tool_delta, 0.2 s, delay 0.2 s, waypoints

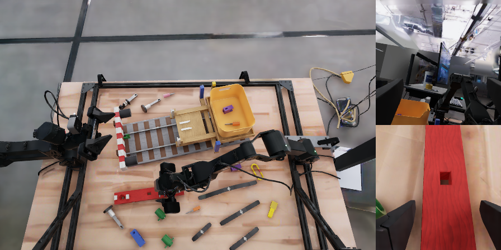R -130 996 182, -69 72 -10, -13 0 99, 61. L -254 716 337, 89 -44 13, 5 -18 -98, 80. Camera 1017, -1 90 43, 100 1 0

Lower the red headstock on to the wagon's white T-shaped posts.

R499500506500499499501
